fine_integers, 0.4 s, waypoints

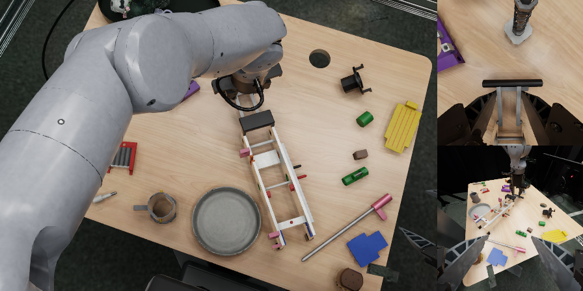R 301 -251 202, 29 71 -64, 93 -37 0, 77. L 473 95 27, 0 3 -100, 59 -81 -2, 42. Camera 93 23 937, 27 9 -96, 33 -95 0
30069,-25129,20206,-20615,-13924,-9622,7732,47277,9497,2746,-29610,-9633,-129,4166

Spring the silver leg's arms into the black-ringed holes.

30046,-25118,20193,-20633,-13923,-9631,7835,47006,9083,2570,-29658,-9529,-129,0
